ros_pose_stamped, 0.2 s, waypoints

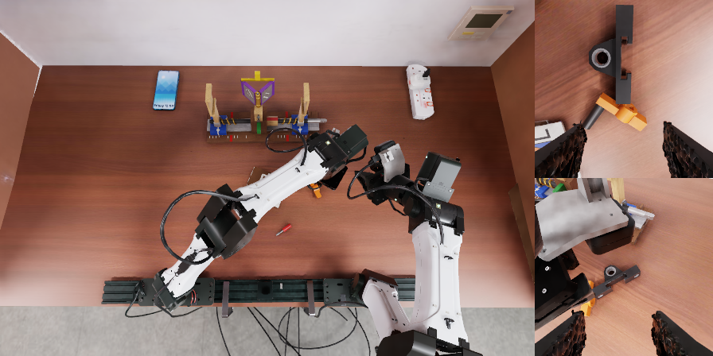R 291 -241 199, 63 41 -66, 48 -87 -8, 40. L 315 -150 105, 17 -14 -97, -52 -85 3, 51. Camera 38 5 903, 31 0 -95, 0 -100 0
right_pose: {position: {x: 0.2913, y: -0.2413, z: 0.1986}, orientation: {x: -0.887, y: -0.214, z: -0.387, w: 0.136}}
right_gripper: {position: 0.0405}
left_pose: {position: {x: 0.3153, y: -0.1501, z: 0.1048}, orientation: {x: 0.957, y: -0.266, z: 0.103, w: 0.043}}
left_gripper: {position: 0.0506}

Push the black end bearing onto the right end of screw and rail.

right_pose: {position: {x: 0.2951, y: -0.2405, z: 0.2099}, orientation: {x: -0.876, y: -0.227, z: -0.399, w: 0.148}}
right_gripper: {position: 0.0397}
left_pose: {position: {x: 0.3162, y: -0.1502, z: 0.0897}, orientation: {x: 0.961, y: -0.259, z: 0.091, w: 0.024}}
left_gripper: {position: 0.0513}
